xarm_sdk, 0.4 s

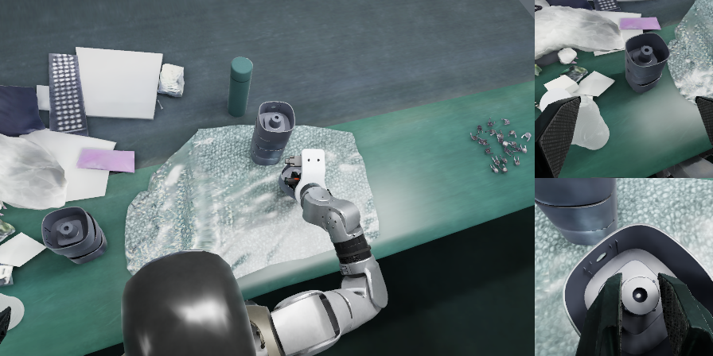R 305 -303 100, 71 -20 -67, -26 -96 1, 24. L 162 282 272, 76 -29 -58, -35 -94 1, 82. Camera 2 -4 865, 37 -26 -89, -32 -94 14
right.set_servo_cartesian([305.3, -303.5, 99.9, 179.0, -47.7, -14.6])
right.set_gripper_position(245)
left.set_servo_cartesian([161.8, 282.4, 271.7, 179.4, -54.2, -20.0])
left.set_gripper_position(850)

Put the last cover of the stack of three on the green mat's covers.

right.set_servo_cartesian([309.9, -246.3, 109.7, 180.0, -47.6, -7.2])
right.set_gripper_position(0)
left.set_servo_cartesian([161.8, 282.4, 271.7, 179.6, -54.2, -20.1])
